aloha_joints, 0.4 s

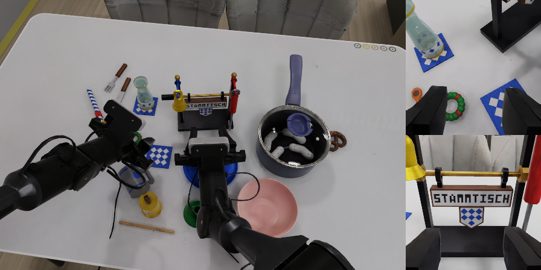R joints 45 128 -66 41 -56 -20, 468 3 90, 97 20 -16, 20 -98 0, 49. L joints -17 100 -55 14 2 1, 432 158 101, 70 -21 -69, -46 -87 -20, 43. Camera 116 -37 698, 49 7 -87, 14 -99 0
[-0.289, 1.751, -0.953, 0.237, 0.038, 0.017, 0.54, 0.780, 2.240, -1.150, 0.708, -0.973, -0.355, 0.60]

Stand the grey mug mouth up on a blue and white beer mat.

[-0.298, 1.749, -1.048, 0.197, 0.315, -0.203, 0.64, 0.780, 2.242, -1.150, 0.708, -0.973, -0.355, 0.60]
